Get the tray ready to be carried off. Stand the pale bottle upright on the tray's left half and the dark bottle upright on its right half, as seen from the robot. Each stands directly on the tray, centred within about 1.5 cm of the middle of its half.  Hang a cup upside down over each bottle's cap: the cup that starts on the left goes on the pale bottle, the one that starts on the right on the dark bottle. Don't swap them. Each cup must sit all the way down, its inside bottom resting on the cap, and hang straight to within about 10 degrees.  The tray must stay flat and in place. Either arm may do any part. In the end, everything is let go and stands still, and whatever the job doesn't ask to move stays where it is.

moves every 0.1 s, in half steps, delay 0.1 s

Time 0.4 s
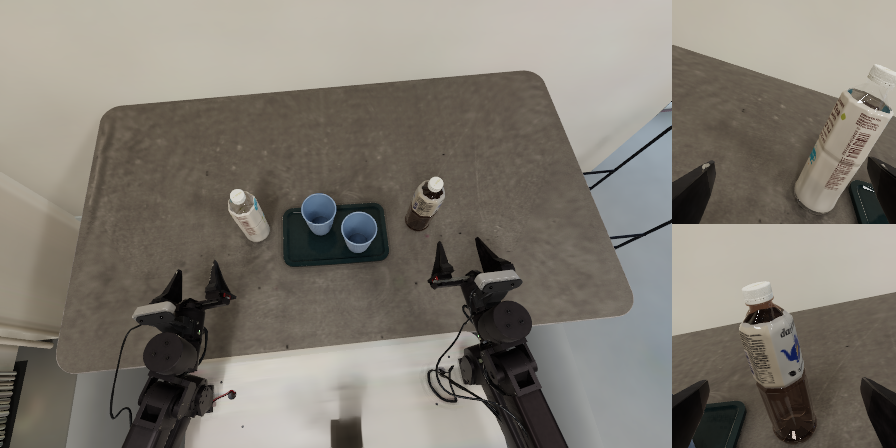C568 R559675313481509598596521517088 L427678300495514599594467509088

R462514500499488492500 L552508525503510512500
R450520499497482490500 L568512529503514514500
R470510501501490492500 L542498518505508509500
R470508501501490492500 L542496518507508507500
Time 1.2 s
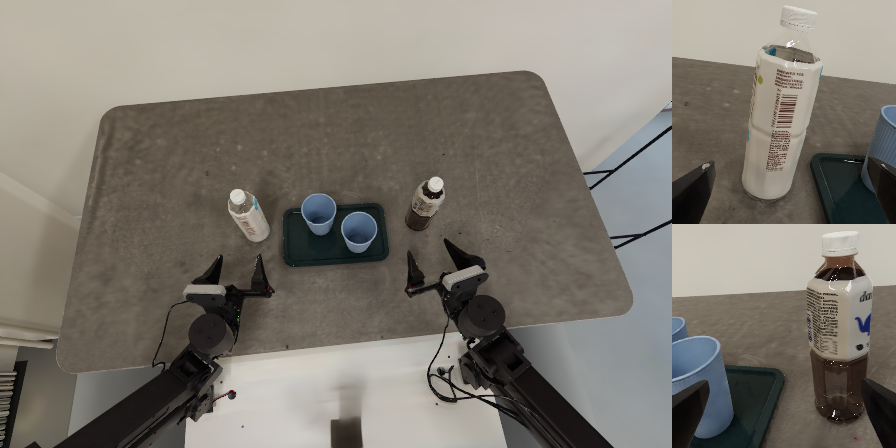C568 R544682312464516592593513534088 L447685308509516598598481494088

R462510500501486492500 L558502524507512509500
R452516499501482490500 L571510529505516513500
R466506499503488494500 L546498521505510507500
R464504498505486494500 L548498521505510507500
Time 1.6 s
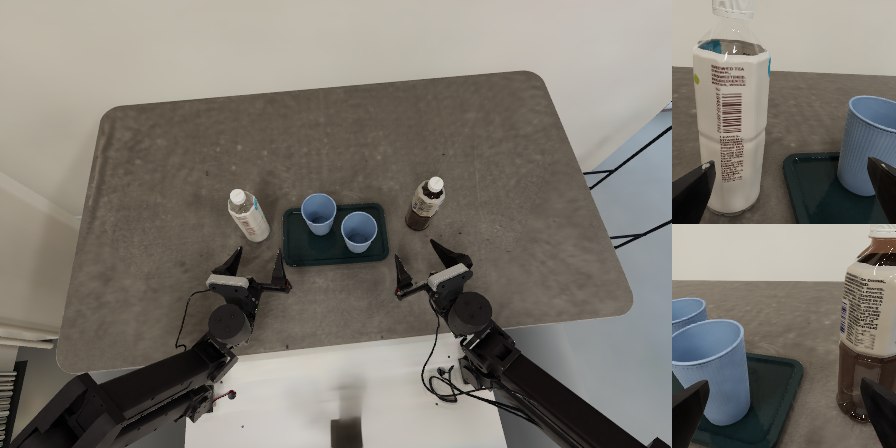C568 R538685312458519589591508541088 L457686312515515598598487487088

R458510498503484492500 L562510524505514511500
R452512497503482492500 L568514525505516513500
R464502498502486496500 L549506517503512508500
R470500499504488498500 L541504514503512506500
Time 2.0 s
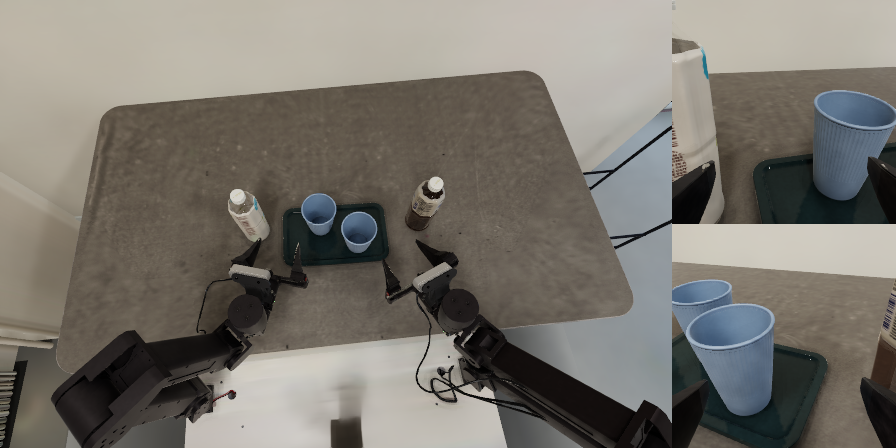C568 R531688312452522585587504549088 L467688317521514597598493479088

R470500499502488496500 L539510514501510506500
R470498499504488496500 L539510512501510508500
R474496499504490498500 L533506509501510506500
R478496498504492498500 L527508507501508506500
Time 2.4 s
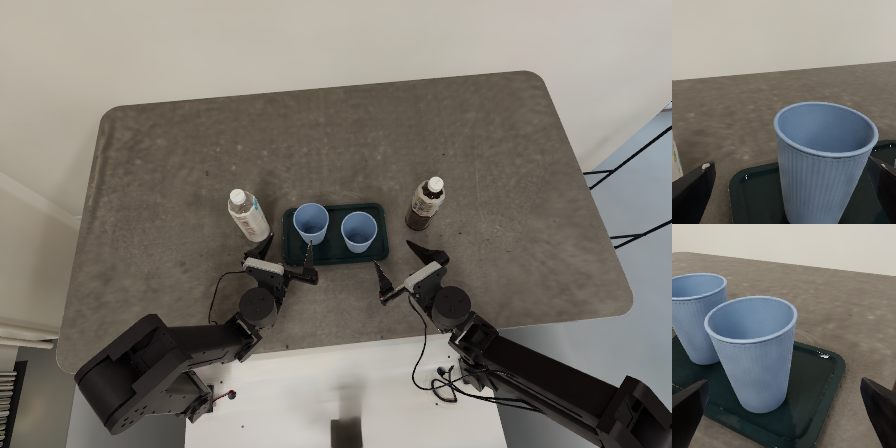C568 R527690312448523582584501554088 L473689320526514596597497474088

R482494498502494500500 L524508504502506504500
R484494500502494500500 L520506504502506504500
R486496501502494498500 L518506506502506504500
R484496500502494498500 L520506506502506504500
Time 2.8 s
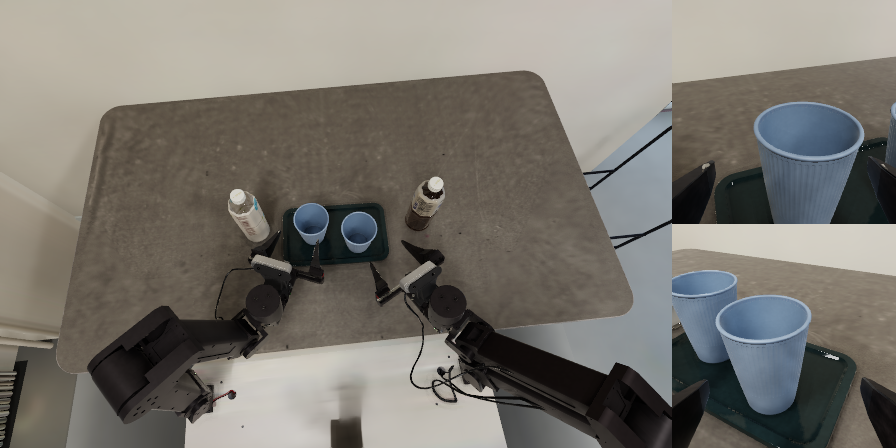C568 R524691311446524580583500556088 L477690321528514595596499471088

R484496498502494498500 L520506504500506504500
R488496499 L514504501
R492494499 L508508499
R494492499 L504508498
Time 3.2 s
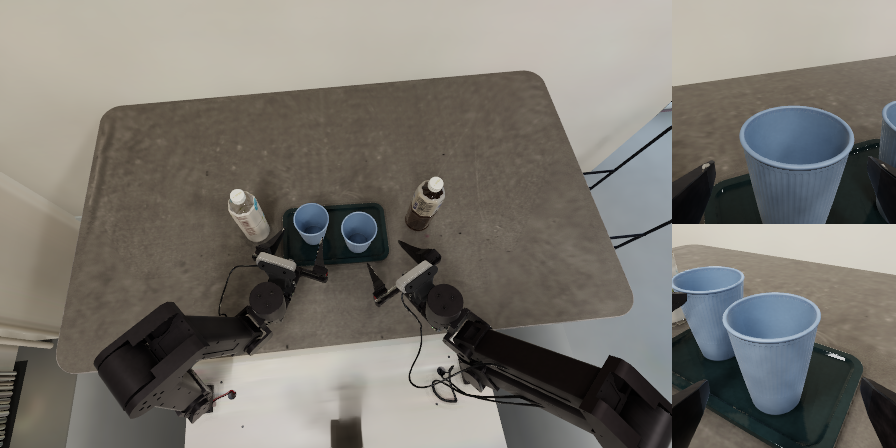C568 R523691311444525579582499558088 L479690322530513594595500470088

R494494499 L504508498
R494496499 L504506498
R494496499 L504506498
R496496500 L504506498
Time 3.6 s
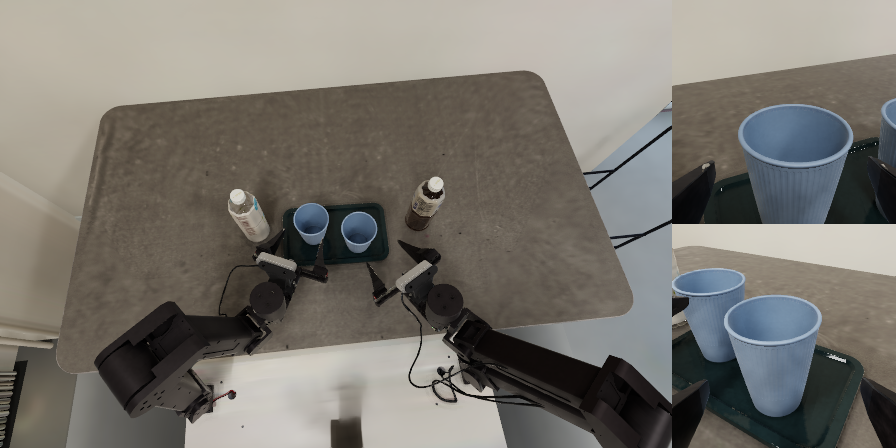C568 R522691311444524579582499558088 L479690322531514594595501469088

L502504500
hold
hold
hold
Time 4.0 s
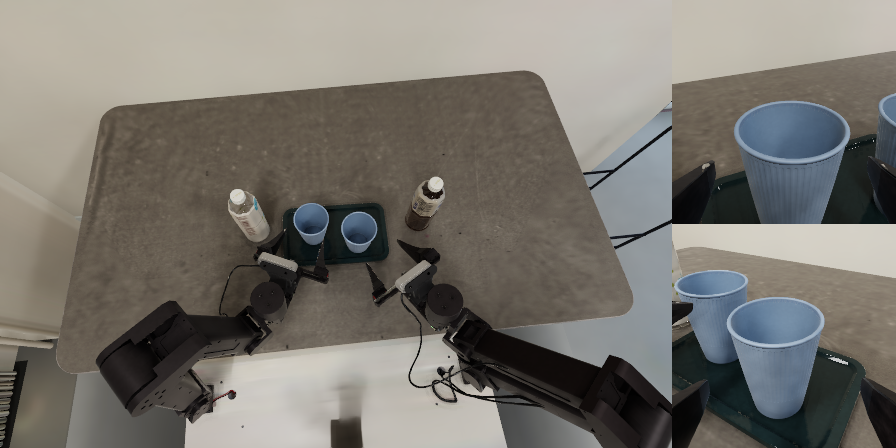C568 R522690311443524579581499558088 L480691322531514594595501468088

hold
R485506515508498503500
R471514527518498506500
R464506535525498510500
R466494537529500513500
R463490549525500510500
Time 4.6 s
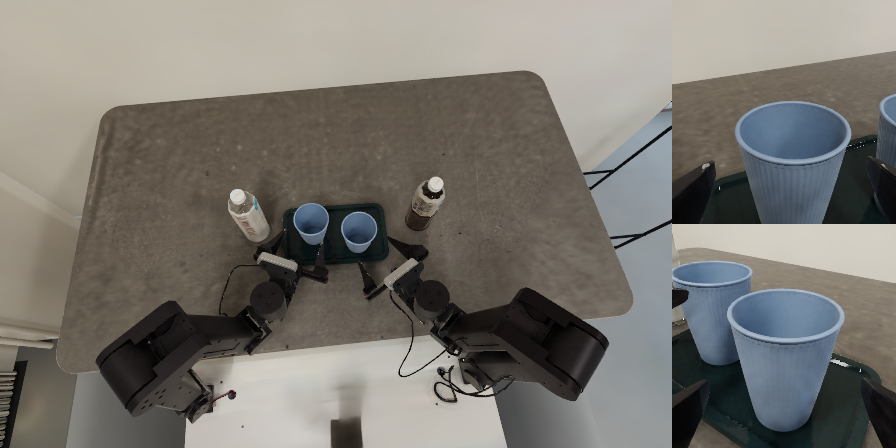C568 R516696316442518579580495560088 L479691322531514594595501468088

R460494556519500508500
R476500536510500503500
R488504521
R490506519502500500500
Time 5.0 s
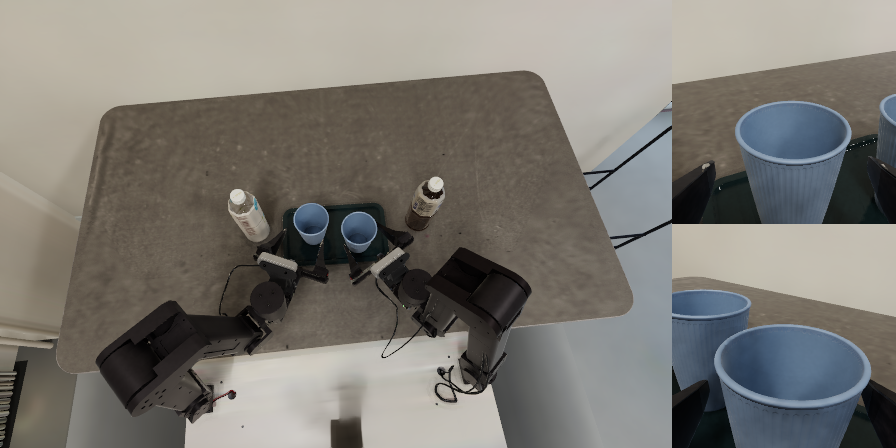C568 R510694325441506581580492559088 L479691322531514594595501468088

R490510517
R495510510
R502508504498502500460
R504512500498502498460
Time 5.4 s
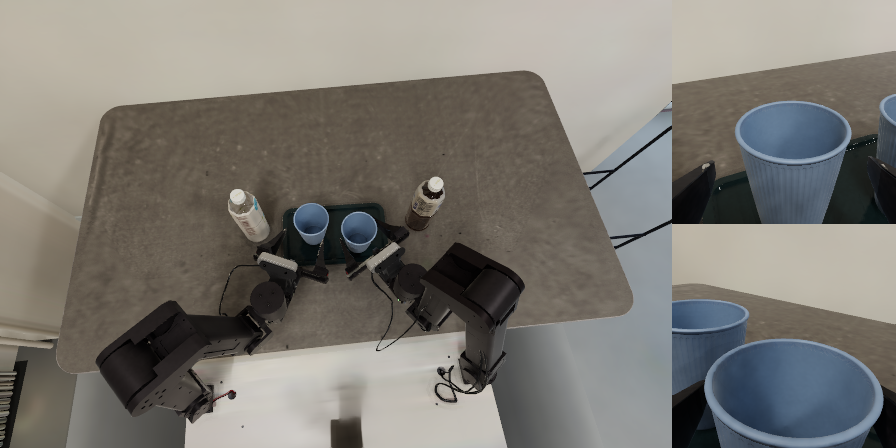C568 R507694328441504581580492559083 L479691322531514594595501468088

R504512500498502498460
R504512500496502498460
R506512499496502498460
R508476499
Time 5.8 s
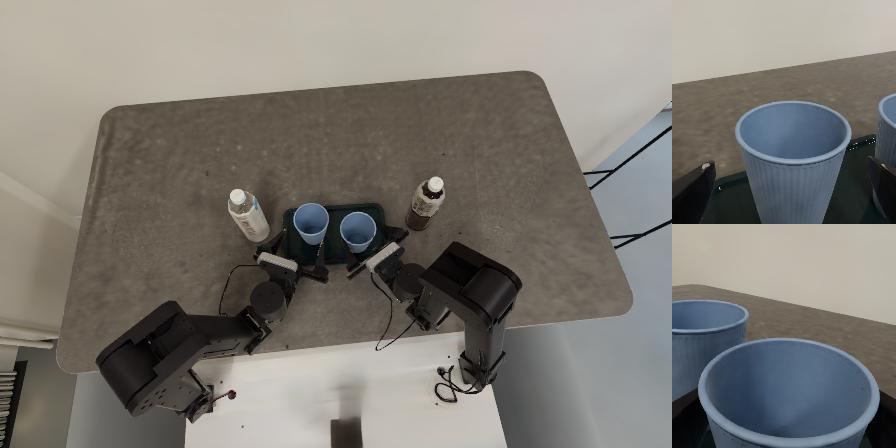C568 R507694328441504581580492559077 L479691322531514594595501468088

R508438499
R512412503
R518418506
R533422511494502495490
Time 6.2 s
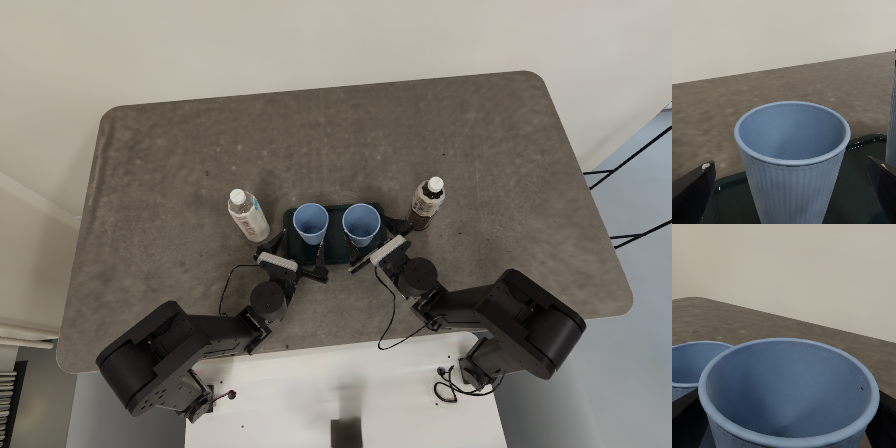C568 R509680328442503581581493558077 L479691322531514594595501468088

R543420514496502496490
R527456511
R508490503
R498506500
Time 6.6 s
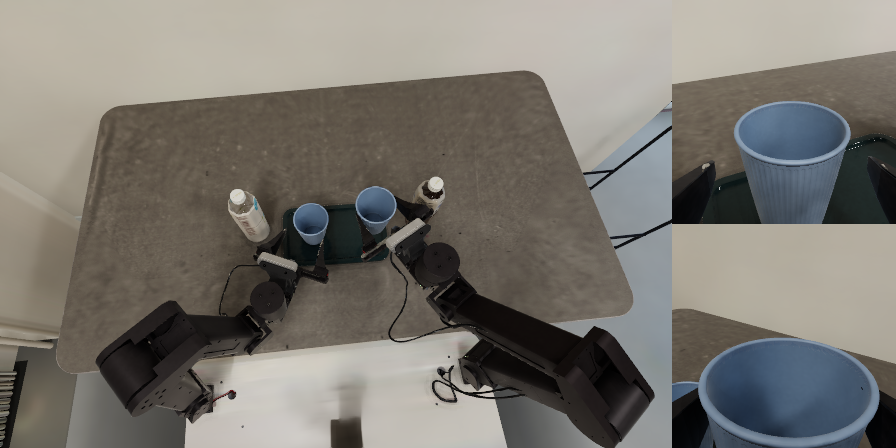C568 R515668330443505582582492557077 L479691322531514594595501468088

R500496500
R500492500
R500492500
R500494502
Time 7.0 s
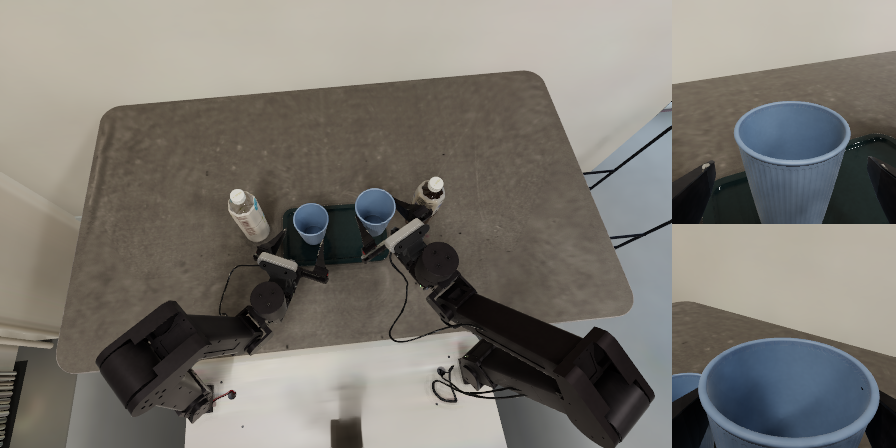C568 R515669330443506582582492557077 L479691322531514594595501468088

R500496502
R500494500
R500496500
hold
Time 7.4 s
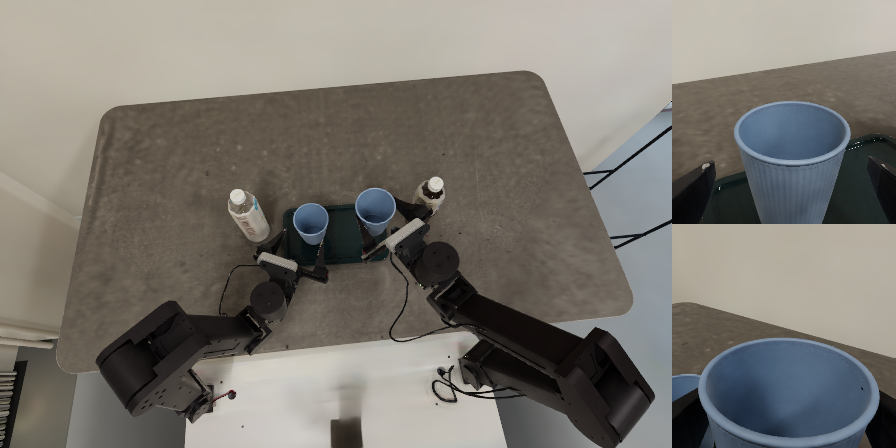C568 R515669330443506582582492557077 L479691322531514594595501468088

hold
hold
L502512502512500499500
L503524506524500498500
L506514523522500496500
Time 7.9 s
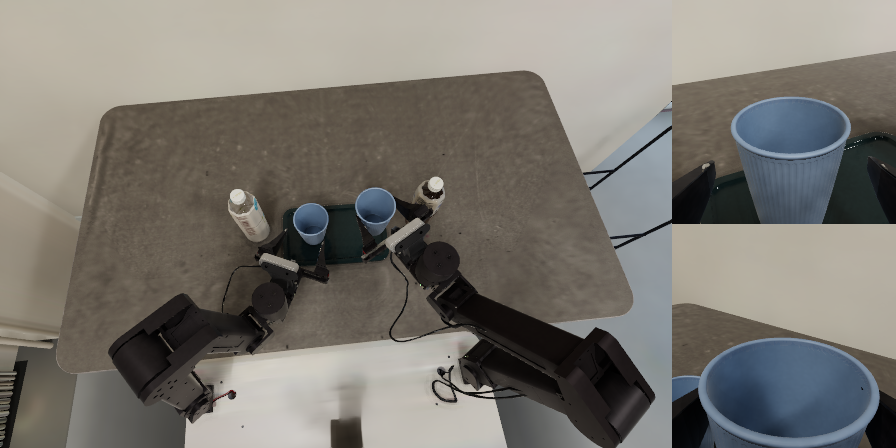C568 R515668330443506582582492557077 L480696322531511594595504468088

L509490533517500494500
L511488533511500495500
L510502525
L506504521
